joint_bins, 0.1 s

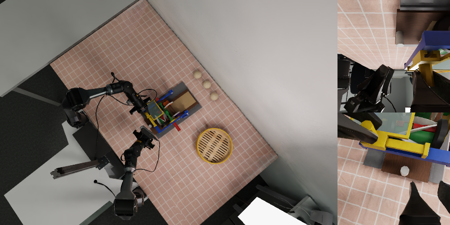R joints 50 91 -52 -34 29 65, 287 -55 107, 52 19 -83, 22 -97 -9, 35. L joints -14 110 -77 -57 61 -73, 351 39 132, -2 -76 -65, 100 -4 2, 16. Camera 341 -178 1400, 9 11 -99, 78 -63 0

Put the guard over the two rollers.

128 128 128 128 128 128 88 127 128 127 128 128 127 0
